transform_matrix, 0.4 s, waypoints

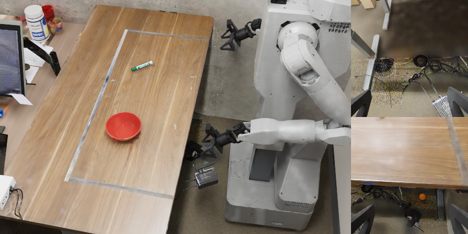R 301 -282 89, 83 1 -56, 1 -100 -1, 89. L 338 288 -97, 79 8 -61, -1 -99 -15, 89. Base. Head 0 50. Camera 291 1569 1556, 9 -66 -75, -99 -14 0
right matrix: 0.560 0.006 0.829 0.301 -0.003 -1.000 0.009 -0.282 0.829 -0.007 -0.560 0.089; gripper: 0.089
left matrix: 0.614 -0.014 0.789 0.338 -0.126 -0.989 0.081 0.288 0.779 -0.149 -0.609 -0.097; gripper: 0.089
base: 0.000 0.000 0.000
head: 0.000 0.865

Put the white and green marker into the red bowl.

right matrix: 0.556 0.007 0.831 0.301 0.001 -1.000 0.008 -0.282 0.831 -0.004 -0.556 0.089
left matrix: 0.615 -0.010 0.788 0.338 -0.123 -0.989 0.083 0.288 0.779 -0.148 -0.610 -0.097
base: 0.000 0.014 0.013
head: 0.000 0.862
